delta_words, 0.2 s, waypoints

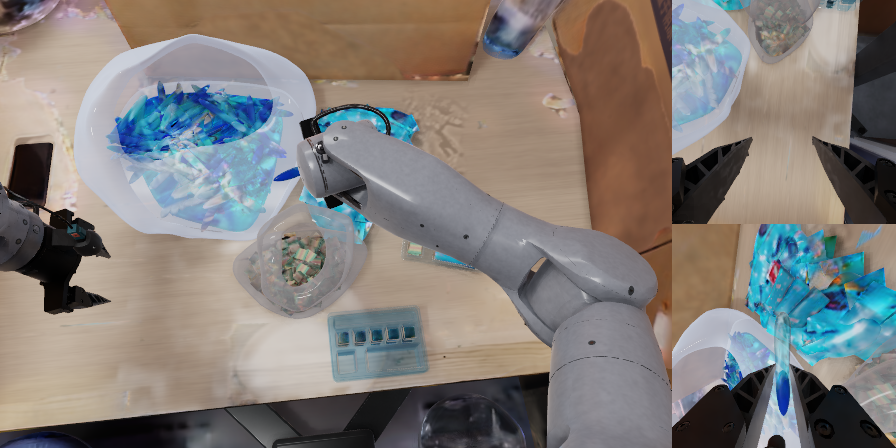R -40 721 437, -19 86 47, 32 50 -80, 14. L -348 685 221, 23 97 4, 19 -1 -98, 70. Camera 848, 0 91 41, 100 0 0

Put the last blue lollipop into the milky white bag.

R left 15 away 3 tipaway 2 ccw 2 close 5 L right 0 tipaway 0 open 1
